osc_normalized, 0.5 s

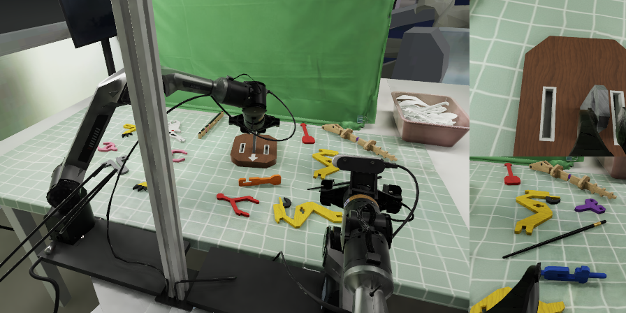R 176 -309 129, 94 -5 -34, -1 -99 12, 100. L 419 -20 106, 69 15 -71, 21 -98 0, 22. Camera -390 -207 531, 81 25 -54, 29 -96 0

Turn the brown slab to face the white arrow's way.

[0.000, 0.000, 0.000, 0.000, 0.000, 0.000, -0.91, 0.006, 0.016, 0.012, 0.000, 0.000, 0.000, 0.55]
